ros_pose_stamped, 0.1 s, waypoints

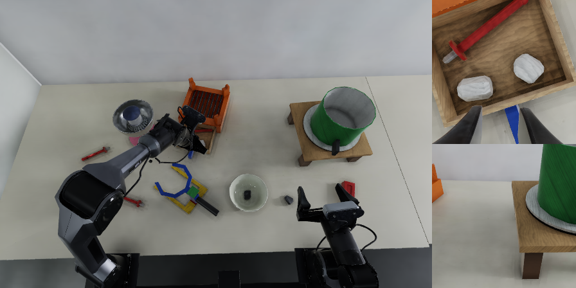R 178 -287 187, 96 6 -28, 6 -100 -1, 100. L 391 85 99, 35 -12 -93, -58 -81 -12, 24. Camera -1 -2 857, 44 0 -90, -2 -100 -1
right_pose: {position: {x: 0.1783, y: -0.2865, z: 0.1874}, orientation: {x: -0.798, y: -0.020, z: -0.602, w: 0.022}}
right_gripper: {position: 0.0996}
left_pose: {position: {x: 0.3912, y: 0.0851, z: 0.0985}, orientation: {x: -0.932, y: 0.312, z: -0.188, w: 0.001}}
left_gripper: {position: 0.0235}

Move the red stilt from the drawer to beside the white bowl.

left_pose: {position: {x: 0.4088, y: 0.0864, z: 0.0979}, orientation: {x: -0.869, y: 0.466, z: -0.162, w: 0.035}}
left_gripper: {position: 0.0244}
